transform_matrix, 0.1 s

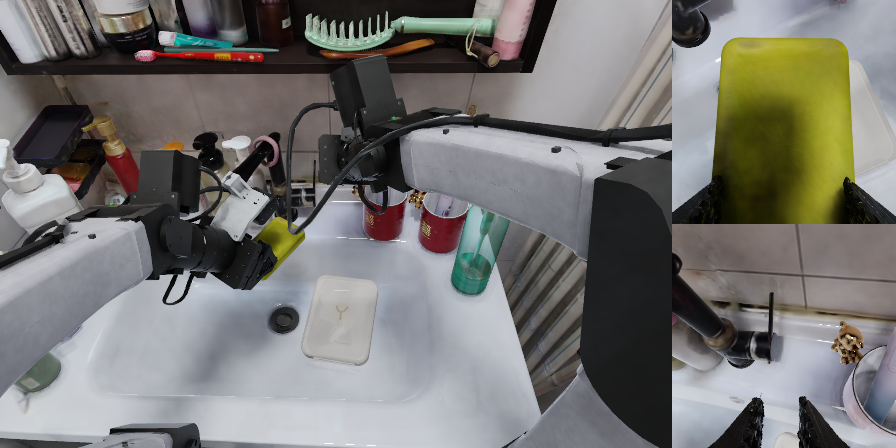R 417 17 205, 73 28 -62, 22 -96 -18, 20. L 295 140 123, 55 -35 -76, -54 -84 0, 54. Camera -73 -10 568, 70 6 -71, 5 -100 -3
right matrix: 0.647 0.217 0.731 0.417 0.002 -0.959 0.282 0.017 0.762 -0.181 -0.621 0.205; gripper: 0.020
left matrix: 0.640 -0.540 0.547 0.295 -0.412 -0.842 -0.348 0.140 0.649 -0.003 -0.761 0.123; gripper: 0.054

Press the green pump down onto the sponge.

right matrix: 0.676 0.186 0.713 0.381 0.031 -0.974 0.224 -0.006 0.736 -0.129 -0.664 0.224
left matrix: 0.579 -0.649 0.493 0.292 -0.500 -0.761 -0.414 0.118 0.643 -0.007 -0.766 0.138; gripper: 0.048
